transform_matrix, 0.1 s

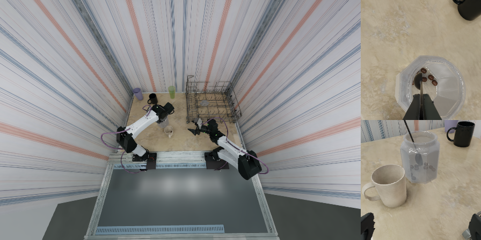R 220 -87 178, 42 86 -28, 90 -44 -1, 80. L 291 192 218, 49 40 -77, 83 -49 28, 3. Camera -167 -2 954, 49 0 -87, -1 -100 -1
right matrix: 0.131 0.897 0.422 0.220 0.242 -0.442 0.864 -0.087 0.961 -0.011 -0.276 0.178; gripper: 0.080
left matrix: 0.264 0.828 0.495 0.291 0.774 -0.488 0.404 0.192 0.576 0.276 -0.769 0.218; gripper: 0.003

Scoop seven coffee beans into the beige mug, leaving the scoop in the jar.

right matrix: 0.133 0.897 0.422 0.220 0.242 -0.442 0.864 -0.087 0.961 -0.012 -0.276 0.178
left matrix: 0.279 0.829 0.484 0.292 0.762 -0.498 0.414 0.191 0.585 0.253 -0.770 0.211; gripper: 0.000
